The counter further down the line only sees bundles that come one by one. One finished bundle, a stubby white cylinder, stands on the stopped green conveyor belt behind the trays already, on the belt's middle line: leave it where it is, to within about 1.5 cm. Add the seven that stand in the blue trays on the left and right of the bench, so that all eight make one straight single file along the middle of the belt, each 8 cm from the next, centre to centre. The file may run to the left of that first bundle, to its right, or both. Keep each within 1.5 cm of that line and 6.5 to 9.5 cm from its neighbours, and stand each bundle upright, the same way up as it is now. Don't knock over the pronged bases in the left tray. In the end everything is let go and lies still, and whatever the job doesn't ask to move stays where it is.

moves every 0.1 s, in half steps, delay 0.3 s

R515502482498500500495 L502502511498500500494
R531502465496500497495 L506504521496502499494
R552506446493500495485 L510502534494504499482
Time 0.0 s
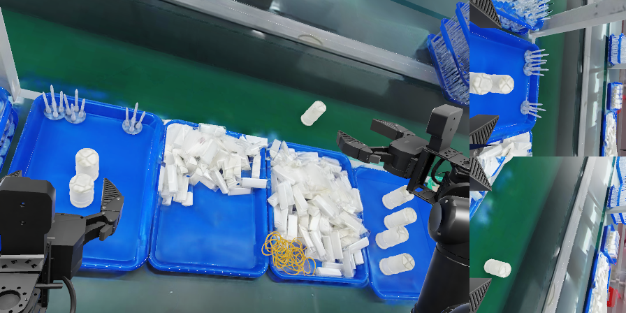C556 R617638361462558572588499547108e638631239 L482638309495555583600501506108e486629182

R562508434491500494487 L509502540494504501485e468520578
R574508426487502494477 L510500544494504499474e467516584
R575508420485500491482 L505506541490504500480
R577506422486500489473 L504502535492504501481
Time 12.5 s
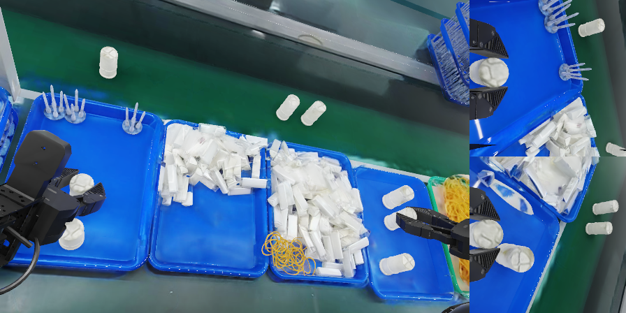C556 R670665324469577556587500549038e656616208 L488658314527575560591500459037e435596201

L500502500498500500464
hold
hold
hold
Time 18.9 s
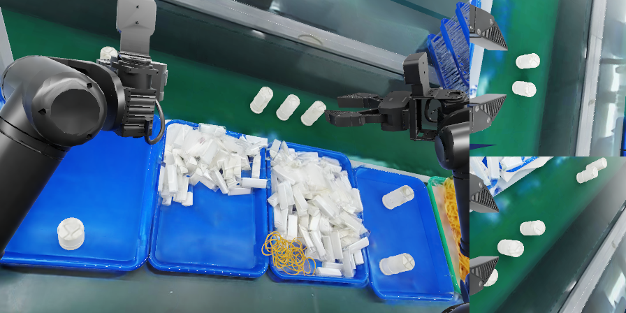C556 R619647374452576543567500574061e662611266 L496640361490572569599501514061e462616248

R595504435 L481502387502490500500e490526393
R597502436498504500500 L482504385502490500500
R597502436498506500500 L480502385504490501500
R595504435 L482504385502492500500
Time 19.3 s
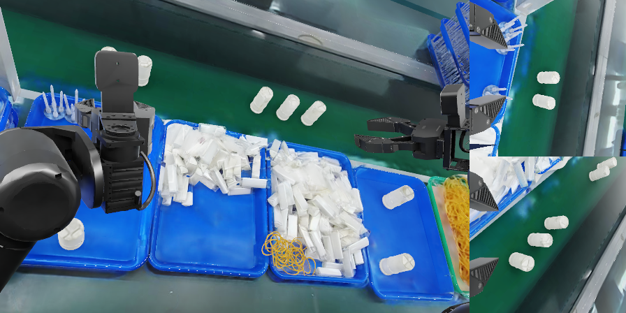C556 R640647360453576544569500573066e670610249 L492640335484569570598500522066e457621223

R592508437500504498500 L483506387502494500500
R594510439498506498500 L483508389502492500500
R581512445 L485514400500494500500
R571514454 L487516410498496500500
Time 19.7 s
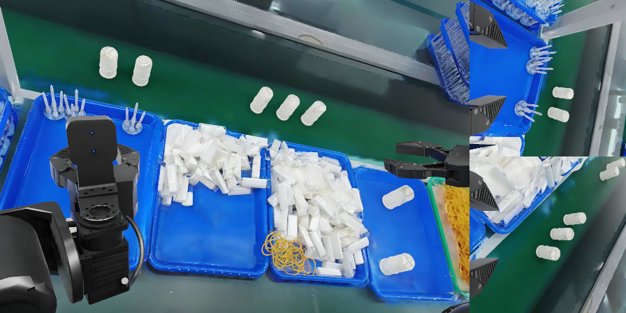C556 R656647349454576546570500571066e673608237 L488640316480567571596500527066e454619202

R553522465500504500500 L490524431e521464406
R541528473 L495532448498498502500e523470425
R521518485 L497522471
R509506494 L502508488
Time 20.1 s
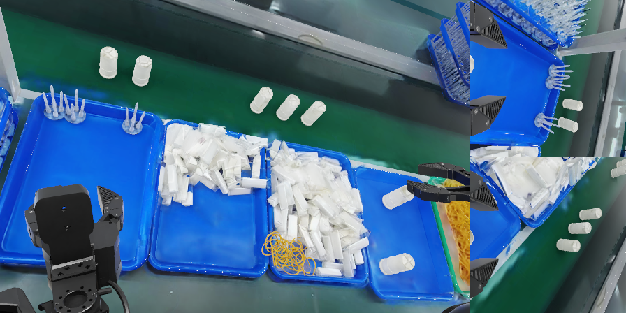C556 R670650340455577546572500570066e673608228 L485643299477567571595500531066e455612181

hold
hold
hold
R502518500 L500518498
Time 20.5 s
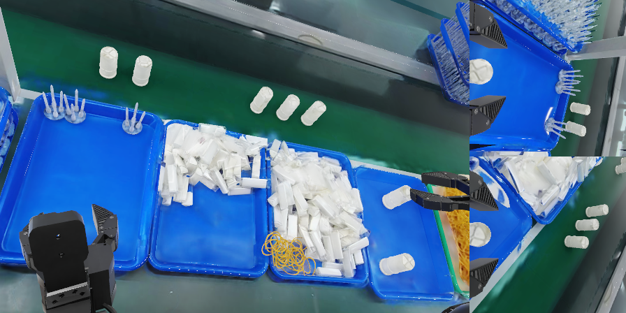C556 R672652338456577546572500569066e672608226 L485645295477567570595500531066e457610174

R502538500 L500538498
R498552498 L503556492
R498552500 L503556494
R498544500 L503548494
R498534502 L503540494
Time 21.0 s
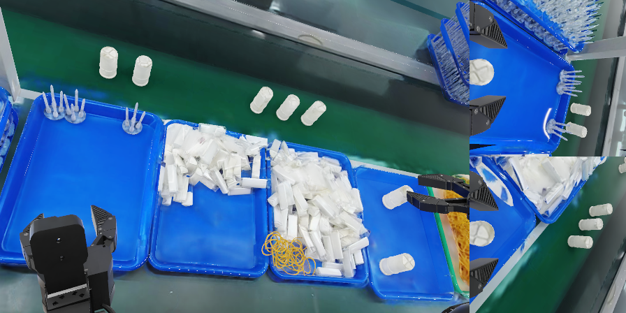C556 R673658338456577546572500569066e671609226 L485651296476566571595501532066e458610173

R500518502500500500460 L503522496500500498460
R500506502500500500460 L503510496500500498460
R500500502500500500460 L501504496498500500460
R500500502500500500462 L500504498498500500461
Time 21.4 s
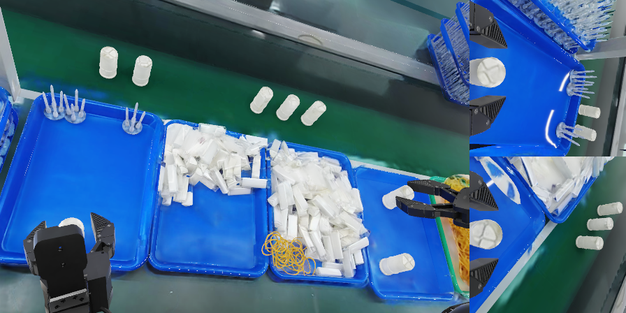C556 R672665338455577546572500569056e670611226 L485658295477566571595500531058e460610171

R500500502500500500463 L500502498500500500463
R500500502500500500463 L500502498500500500463
L502504498498500500463
L502504498
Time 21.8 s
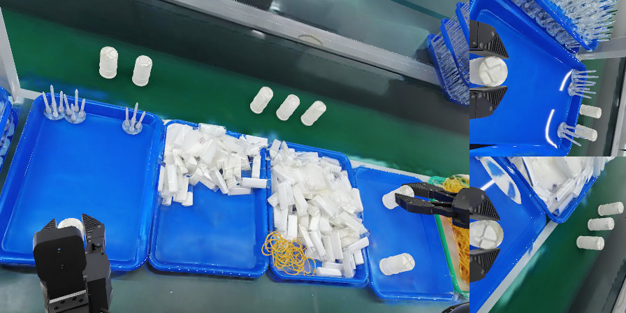C556 R672665338455577546572500569038e670611226 L485658295476566571595500532038e460610171

L502502498
L502502498
L502504498
L502504498
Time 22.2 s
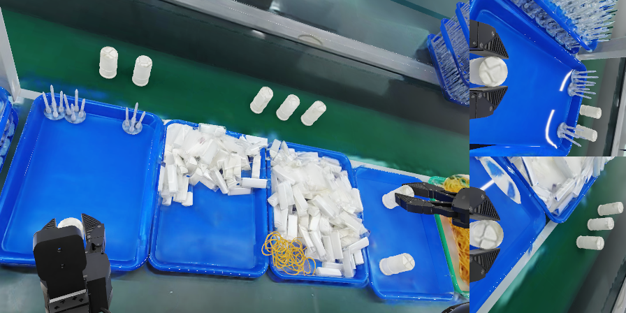C556 R672665338455577546572500569038e670611226 L485658295476567571595500532038e460610171

L501504496
L501504496
L500504498
L500502498
L502502498
L502504498
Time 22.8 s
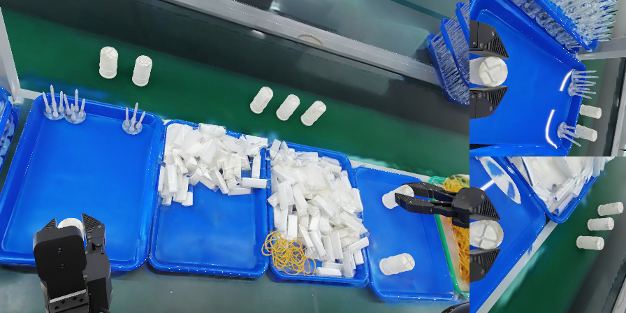C556 R672665338455577546572500569038e670611226 L485658295477567571595500532038e460610171

L500504498
L500504498
R500476500 L500476498
R500452500 L500450498
R486420510 L501416508
R475406516 L502402513504502503490
R446418531502494498490 L508404538506506503490
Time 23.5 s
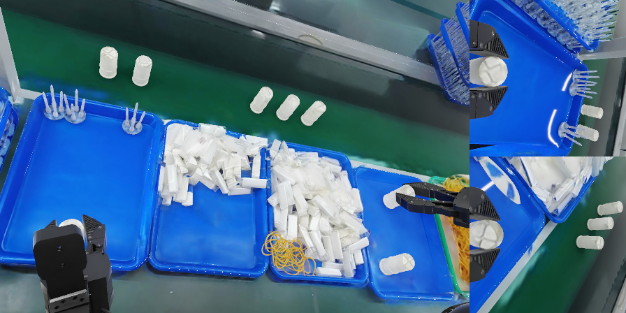C556 R672661338455577546572501569038e671610227 L485654295477568570595500532038e459611173

R423436545502492498490 L514418557504506503490
R404462552502492500490 L518438580506506503490
R401478556502492500490 L527458590506508501490
R397492553502490500490 L533480599502510500490
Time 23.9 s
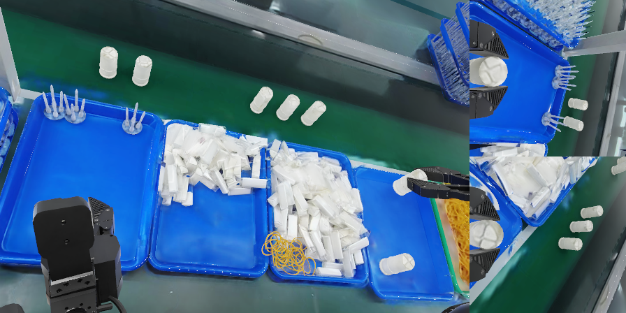C556 R663646344455577545571501570038e673607232 L488637300478568570596500530038e454614186

R397494555502490500490 L538490608502510500490
R395498553502492502490 L539496611502510500490
R397496555502492500490 L542498609500510500490e518502617
R397498553502490500490 L541500611500512500490e521492611
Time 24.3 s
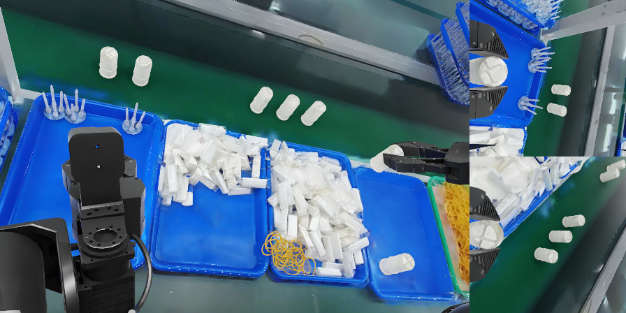C556 R644645355453577543568501573038e672608244 L494632319483567572597500524038e453619212

R399496555502490500490 L541500611500512502490
R399498555502492502490 L538502608500510502490
R395496557502492502490 L540500609500510500490
R395498555500492502490 L538502608500510500490
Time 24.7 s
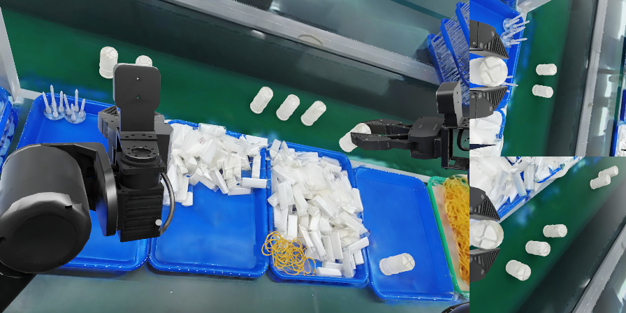C556 R624646365452577541565500576038e667609259 L502632342488567573599500516038e458620235

R397496555502490502490 L538502608500512500490
R397496555502490500490 L538508606500512502490
R397498555502492500490 L536510606500510502490
R395502555502492502490 L537524602498510502490
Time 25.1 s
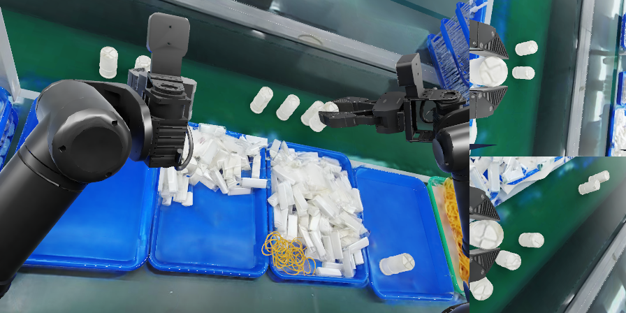C556 R604647376449577538561501579038e657610273 L511632365495567574600499507038e466615253

R395508555502492502490 L533534601498508502490
R399520553500492500490 L531556591500508502490
R400526551500492502490 L529572580500508502490
R409542545500494502490 L518596558498508502490
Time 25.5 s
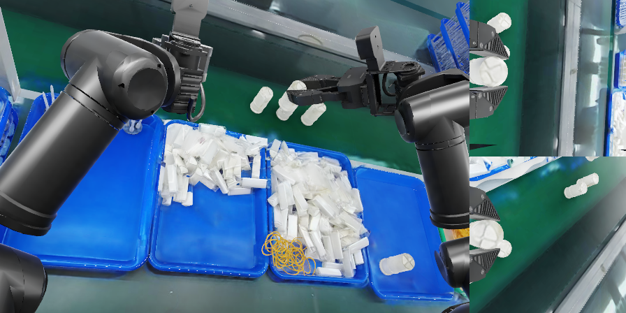C556 R585649388448577536557500582038e644608286 L519636387501567575600499499038e474608267

R418556538500494500490 L514602545498508502490
R443570524 L503606527498504502490
R461572515500496502490 L502598514498504502490
R481568507 L497586504
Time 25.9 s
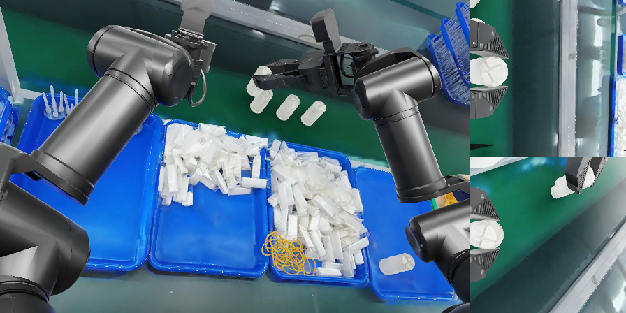C556 R567658397446577534553500585038e629606294 L524653401506566575600499493038e484603274

R490558500 L496572497
R494542499 L498554498
R494532499 L499546496
R492514499 L496524497
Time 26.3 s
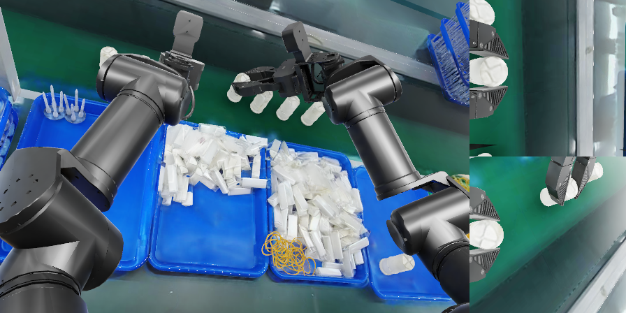C556 R563673400445577533552500585038e621606295 L525671403507566575600500491038e492603276

R492500499 L498508498
R494500499
R494500499
R494500497
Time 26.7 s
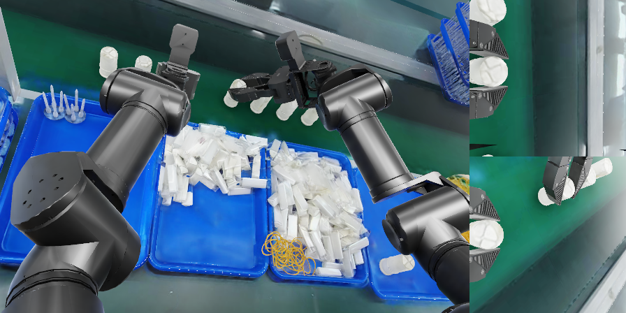C556 R563676400445577533552500585038e619606296 L525675403507567574600500491038e496603277

R494500497
R494500497
R494500499
R494500499
R494500497
R494500497
R494500497
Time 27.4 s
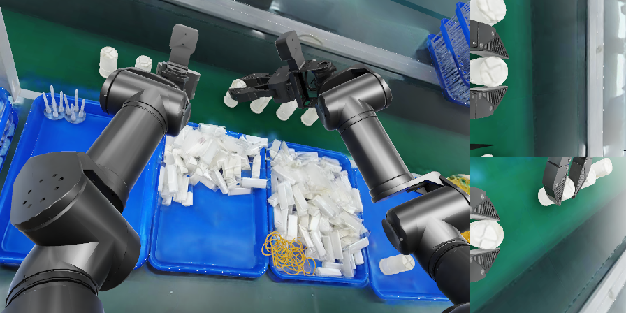C556 R563676400445577533552500585038e619606296 L525675403507567574600500491038e496603277

R496500499
R496500499
R496500497500500500529 L500500500500500500525
R494500497500500500529 L500500500500500500525
R494500499500498500525 L500500500500500500522
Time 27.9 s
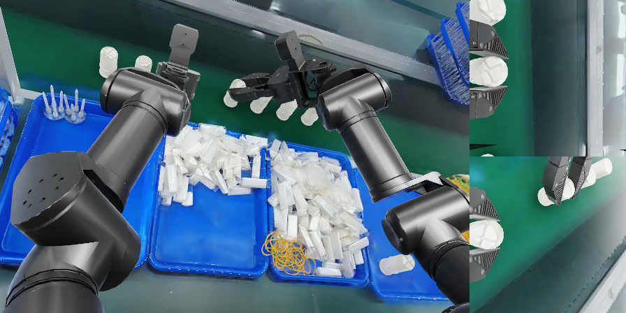C556 R563676400445577533552500585038e619606296 L525675403507567574600500491038e496603277

R494498499500498502510 L500500500500500500510
R492496499
R492498499
R492498499
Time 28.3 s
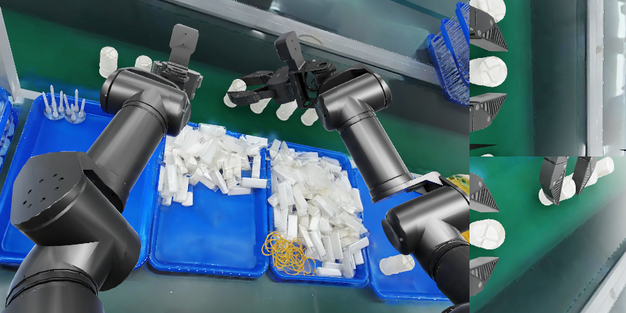C556 R563677400446577533552500585065e619606296 L525675403507567574600500491061e496603277

R492496499
R490468498 L500486500
R490442498 L500472500
R500410498 L500454500
